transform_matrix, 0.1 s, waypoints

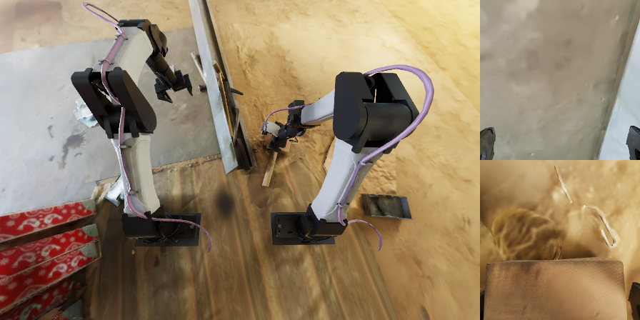R 371 -167 16, 11 42 -90, 95 -31 -3, 89. L 515 242 150, 4 -11 -99, 32 -94 12, 88. Camera 61 -4 655, 31 -2 -95, -1 -100 2
right matrix: 0.293 0.949 0.114 0.371 0.852 -0.313 0.419 -0.167 0.433 -0.026 -0.901 0.016; gripper: 0.089
left matrix: 0.946 0.323 0.037 0.515 0.325 -0.939 -0.113 0.242 -0.002 0.119 -0.993 0.150; gripper: 0.088

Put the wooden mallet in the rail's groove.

right matrix: 0.289 0.951 0.113 0.371 0.855 -0.309 0.417 -0.167 0.432 -0.024 -0.902 0.016; gripper: 0.090
left matrix: 0.946 0.320 0.041 0.515 0.323 -0.941 -0.101 0.242 0.006 0.109 -0.994 0.149; gripper: 0.090
